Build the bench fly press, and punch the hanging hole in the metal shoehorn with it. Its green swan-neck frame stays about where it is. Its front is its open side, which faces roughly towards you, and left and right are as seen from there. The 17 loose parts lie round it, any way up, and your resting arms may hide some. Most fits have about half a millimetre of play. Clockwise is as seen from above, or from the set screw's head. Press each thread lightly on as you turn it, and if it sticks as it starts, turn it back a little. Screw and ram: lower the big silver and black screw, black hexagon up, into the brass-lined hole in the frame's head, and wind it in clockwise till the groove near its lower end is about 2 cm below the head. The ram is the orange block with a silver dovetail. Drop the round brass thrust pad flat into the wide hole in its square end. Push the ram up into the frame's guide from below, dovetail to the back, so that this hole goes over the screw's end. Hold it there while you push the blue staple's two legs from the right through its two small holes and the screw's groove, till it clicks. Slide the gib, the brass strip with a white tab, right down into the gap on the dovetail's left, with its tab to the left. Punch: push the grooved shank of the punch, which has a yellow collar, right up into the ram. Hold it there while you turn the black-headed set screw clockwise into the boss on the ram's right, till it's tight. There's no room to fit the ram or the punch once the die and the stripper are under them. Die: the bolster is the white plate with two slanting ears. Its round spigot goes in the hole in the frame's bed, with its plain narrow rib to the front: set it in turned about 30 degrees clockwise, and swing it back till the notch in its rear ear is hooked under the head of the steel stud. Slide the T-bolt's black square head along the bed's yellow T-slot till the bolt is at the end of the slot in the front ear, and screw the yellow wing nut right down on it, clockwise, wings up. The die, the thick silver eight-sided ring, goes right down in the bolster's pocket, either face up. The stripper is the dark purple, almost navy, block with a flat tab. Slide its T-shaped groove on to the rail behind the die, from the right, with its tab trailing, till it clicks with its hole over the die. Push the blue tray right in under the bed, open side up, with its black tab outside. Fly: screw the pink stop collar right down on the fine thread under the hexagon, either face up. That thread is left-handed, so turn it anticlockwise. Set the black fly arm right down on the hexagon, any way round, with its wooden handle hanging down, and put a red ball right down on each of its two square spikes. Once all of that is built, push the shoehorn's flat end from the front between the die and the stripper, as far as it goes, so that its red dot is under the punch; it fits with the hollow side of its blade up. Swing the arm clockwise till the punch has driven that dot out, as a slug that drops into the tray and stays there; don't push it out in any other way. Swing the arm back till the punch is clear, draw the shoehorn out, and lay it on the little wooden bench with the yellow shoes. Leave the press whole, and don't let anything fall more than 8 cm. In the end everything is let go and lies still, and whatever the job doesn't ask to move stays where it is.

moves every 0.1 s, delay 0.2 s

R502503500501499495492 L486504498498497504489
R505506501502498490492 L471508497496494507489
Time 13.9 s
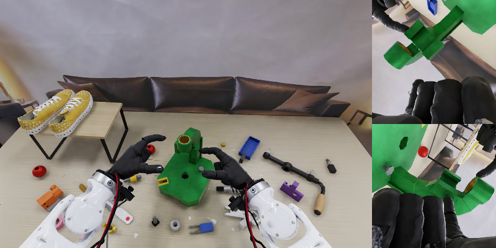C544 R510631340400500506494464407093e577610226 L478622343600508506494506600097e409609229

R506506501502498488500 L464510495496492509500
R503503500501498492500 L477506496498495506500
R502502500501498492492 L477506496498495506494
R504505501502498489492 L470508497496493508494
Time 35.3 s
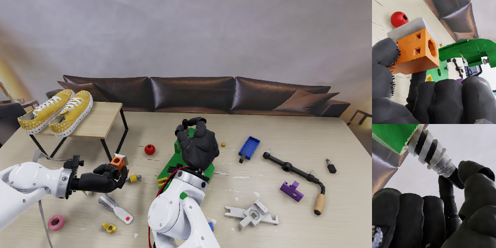C544 R497595354445485582417498444013e527612226 L439644352520549585597501477029e383585253

R497500500
R497501500
R498502500
R498502500e507502504
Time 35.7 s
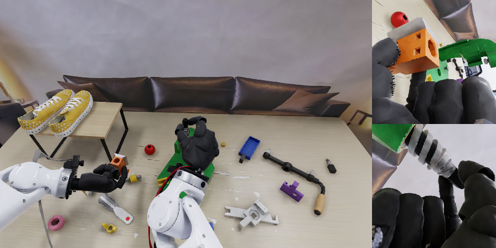C544 R497595354446483582417498445013e530614229 L439644352520549585597501477029e383585253

Re506502504
R498499500
R498499500
R498499500
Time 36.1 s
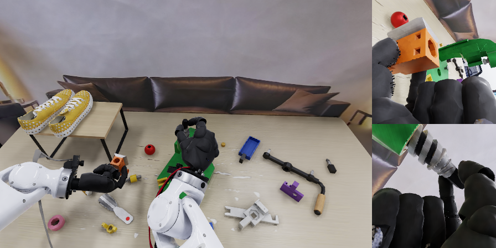C544 R497596354446483582417498445013e531614230 L439644352520549585597501477029e383585253

R498499500
R498499499
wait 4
R499500500500500500525
R500500500500500500525
R500500500500500500514
hold
hold
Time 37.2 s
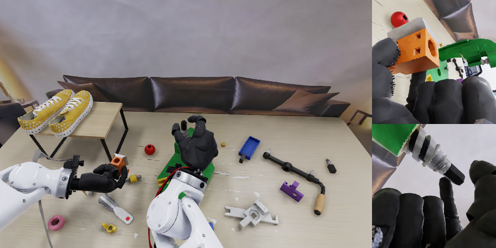C544 R496595354445483582417499444030e532614230 L439644352520549585597501477029e383585253

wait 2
R499500500499493498500
R498500500498485497500
R501500499498483496500
R502499499498483496500
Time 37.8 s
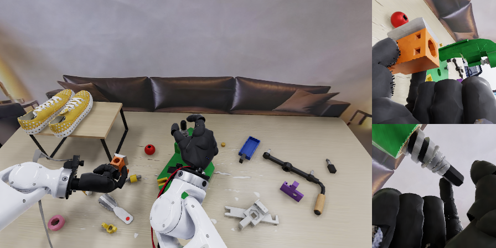C544 R495595354439485578421499438031e535615230 L439644352520549585597501477029e383585253

R503499500497483496500
R503498500497484495500
R504498500497484494500
R504498501497484493500
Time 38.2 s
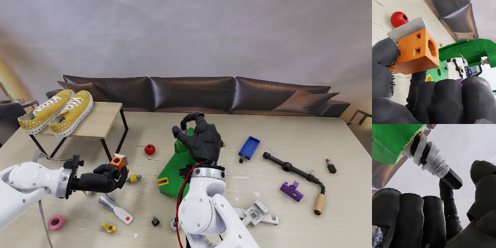C544 R494596354422491562438499422031e548616230 L439644352520549585597501477029e383585253

R504497501498484493500
R503497501498484493500
R504498502498484492500
R504497502498485492500
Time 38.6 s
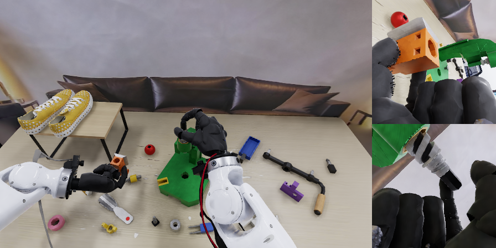C544 R494596353408503538462499408031e562615234 L439644352520549585597501477029e383585253

R504497503499485492500
R503497502500484492500
R505499504500485491500
R505500504500485491500
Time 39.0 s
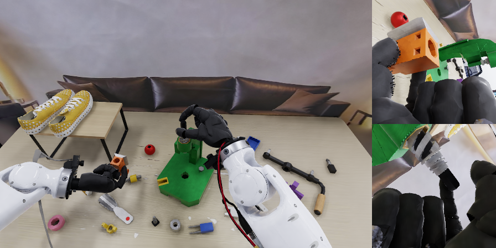C544 R494596353402514514485500401031e572611242 L439644352520549585597501477029e383585253

R504499504500485491500
R503499504501486490500
R502499503502485490500
R502500502502485491500
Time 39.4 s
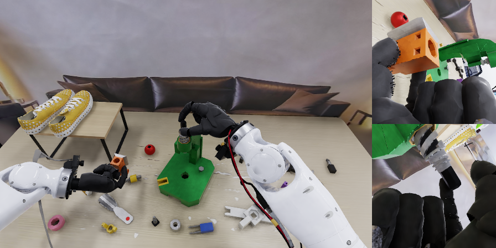C544 R494596353404527492508500400031e579606252 L439644352520549585597501477029e383585253

R503500503502485491500
R502500503502485491500
R502500504504485491500
R501500503504485491500
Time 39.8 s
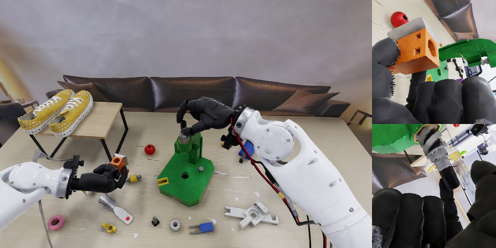C544 R494596352412538474529500404031e582601261 L439644352520549585597501477029e383585253

R501499503504485491500
R500498503505485491500
R500499503505486492500
R500499503505486492500
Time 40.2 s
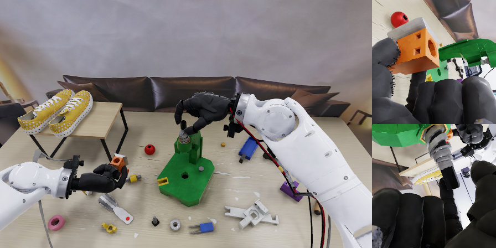C544 R495596352428553456552500415031e581593273 L439644352520549585597501477029e383585253

R500499503503492495500
R500498503
hold
hold
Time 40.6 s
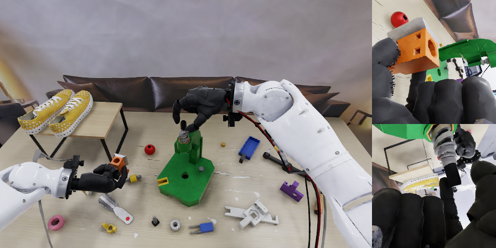C544 R495596353440562449564500424031e578587281 L439644352520549585597501477029e383585253

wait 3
R500500500500500500468
R500500500500500500468
R500500500500500500490
R500500500500500500489
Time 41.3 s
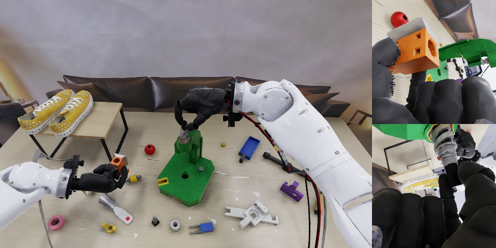C544 R495596353440562449565500424015e578588280 L439644352520549585597501477029e383585253

R500500500500500500489
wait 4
R500500500500507500490
R500501500500515500490
R500501499501518501490
R500501498501518501490
R501501498500518500490
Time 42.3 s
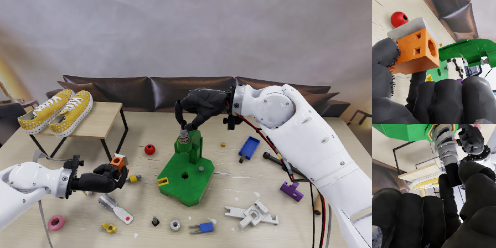C544 R495596354435562455556499417015e580590277 L439644352520549585597501477029e383585253

R500501498500518500490
R500501498500518500490
R500502498500519500490
R500502498500519500490
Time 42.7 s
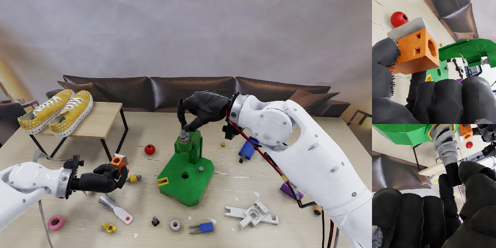C544 R495596354425562477529500404015e584596267 L439644352520549585597501477029e383585253

R500502498500518500490
R500502498500518500490
R500503499500518500490
R500503499500518501490
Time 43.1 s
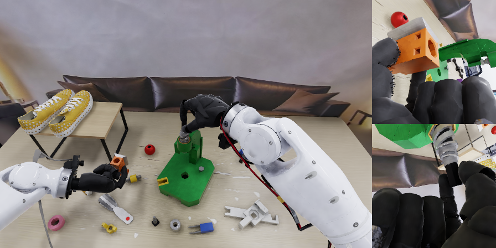C544 R495596354421562496505500400015e584600260 L439644352520549585597501477029e383585253

R499501499500518501490
R499501498499518500490
R499501498499518500490
R499502499500517500490
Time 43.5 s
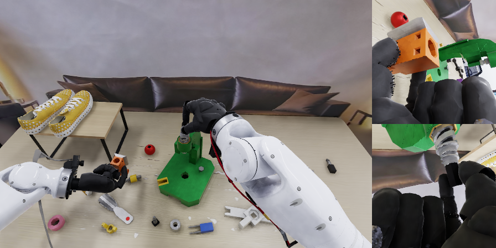C544 R495597354424561520474500403015e579604257 L439644352520549585597501477029e383585253

R498502499500517500490
R498502499500510500490e480509497
R498501499e488507494
hold
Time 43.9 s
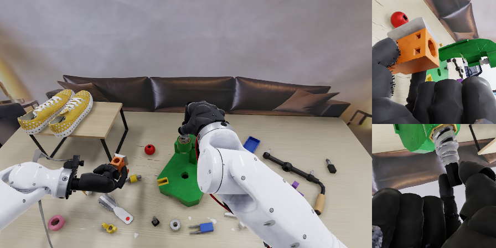C544 R496597354431561538453500412015e573606258 L439644352520549585597501477029e383585253

hold
hold
R500501499499500501522
R500501499499500501522
R500500500500500500513
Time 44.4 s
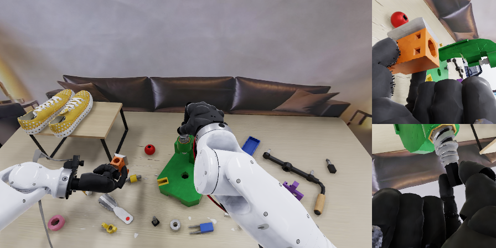C544 R495597354432561539451500413016e570608257 L439644352520549585597501477029e383585253

R501498501
hold
hold
hold
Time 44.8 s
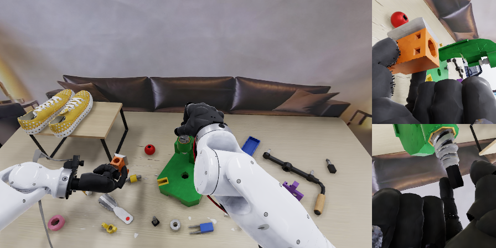C544 R495598354431562538451500413030e570608256 L439644352520549585597501477029e383585253

R504492498 L514500494500504500490
R508487496 L527500487500508500490
R510484496e496504494 L535500485500510499490
R515488496499501498500e495505491 L535499485500510499490
R519495495497501498500 L536498485501510499490
R522496496497501497500 L535498485501509499490
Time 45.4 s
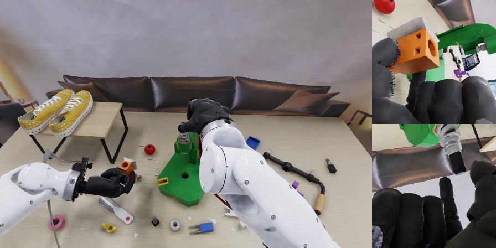C544 R498593352432563539451501413030e571608256 L448644347529550582594501467029e384586253

R525507500496501494500 L535499485500510499490
R526516504496501492500e505501492 L536499485500510500490
R527522506495501491500e501503490 L535498486500510500490
R524527510494501493505 L535498485500510499490
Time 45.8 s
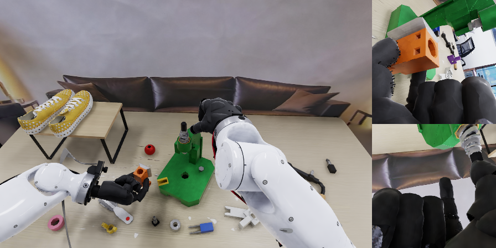C544 R507594351437569536450500413030e575607254 L461644341539549578589500454029e387588255

R523527514495501493505 L535499485500510499490
R522527515495502494500 L535499484500510499490
R520526517496502494500 L535498485501510500490
R518527519497501494500 L535498485501510500490
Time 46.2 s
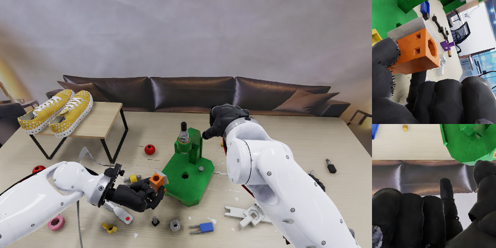C544 R515603355444577532450500413034e576607252 L473644335549550572583500444029e390590258

R517527519497501495500 L535498485500510499490
R517527520496501495500 L522498491500506499490e505498512
R516527521496501495500 L508499498e499494508
R515526521497501496500
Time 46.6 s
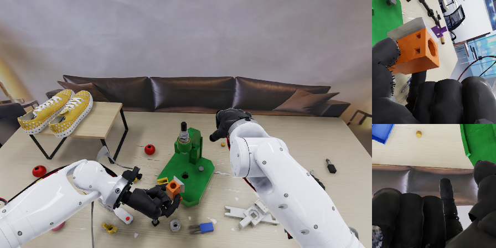C544 R522613362451582529449500414034e577606254 L486644329558549565574500433029e395593262

R513527520497500496500
R512528521497500496500
R511527520497501497500
R511527521497501497500
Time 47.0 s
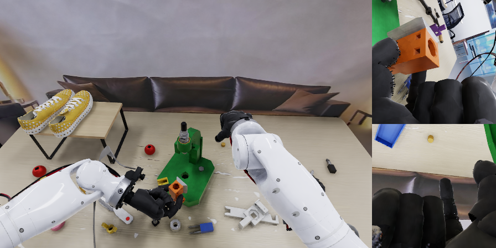C544 R529625371458587525449500414034e576605258 L489644328560549564573500432029e395592264

R511527522497500496500
R511527521497501496500 Le497494504
R510527522497501497500 Le497494504
R509527522498500497500
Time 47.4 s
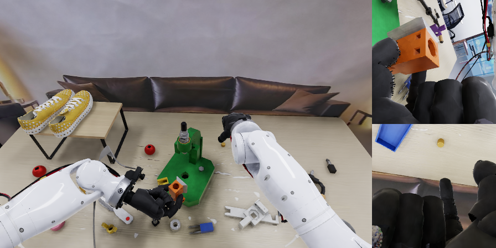C544 R533636380463590522448500414034e573604263 L489643328560549564573500432029e395591264

R510524520498501497500
R506516512
R504513510498500499500
R504513511499500498500
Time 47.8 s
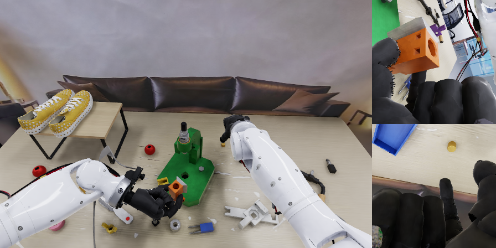C544 R537645388467592520447500415034e568602270 L488643328560549564573500432029e394590265

R505513510
R503510508499500499500
R503508506
R502506506499500499500
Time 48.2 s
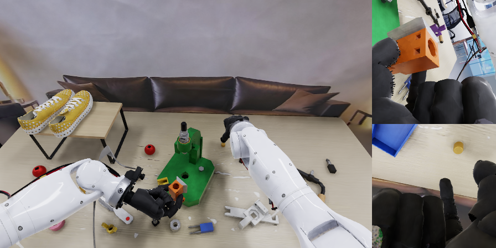C544 R539650392469593519447500415034e565600273 L488643328560549564573500432029e394590265

R501507505
R501506505
R501506504 Le498496503
R501506504499500499500 Le497495503
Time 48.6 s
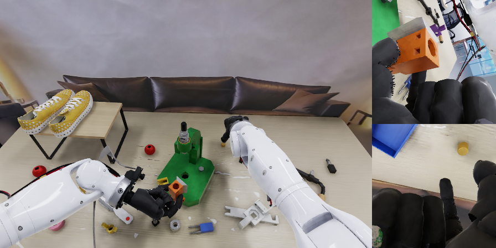C544 R540652394470593518447500415034e564598276 L488643328560549564573500432029e394590265

R500503502
hold
hold
hold
